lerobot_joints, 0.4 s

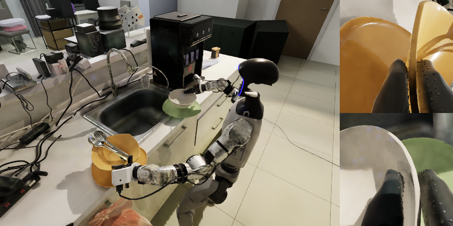R joints -11 -58 -20 -4 95 54 -21, 357 -278 81, 91 12 -41, -9 -89 -45, 8. L joints -33 40 47 35 -58 58 3, 398 385 80, 94 7 -34, 32 -55 77, 7. Camera 20 682 683, 34 -72 -61, -91 -42 0
{"right_j1.pos": -11.0, "right_j2.pos": -57.7, "right_j3.pos": -20.0, "right_j4.pos": -4.0, "right_j5.pos": 94.6, "right_j6.pos": 54.2, "right_j7.pos": -20.6, "right_grip.pos": 10, "left_j1.pos": -33.1, "left_j2.pos": 39.7, "left_j3.pos": 47.4, "left_j4.pos": 35.3, "left_j5.pos": -58.3, "left_j6.pos": 58.0, "left_j7.pos": 3.2, "left_grip.pos": 9}

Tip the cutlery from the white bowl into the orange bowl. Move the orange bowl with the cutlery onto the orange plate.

{"right_j1.pos": -10.9, "right_j2.pos": -57.8, "right_j3.pos": -20.0, "right_j4.pos": -4.1, "right_j5.pos": 94.7, "right_j6.pos": 54.2, "right_j7.pos": -20.6, "right_grip.pos": 0, "left_j1.pos": -33.2, "left_j2.pos": 40.0, "left_j3.pos": 46.9, "left_j4.pos": 36.1, "left_j5.pos": -58.1, "left_j6.pos": 57.9, "left_j7.pos": 3.1, "left_grip.pos": 0}
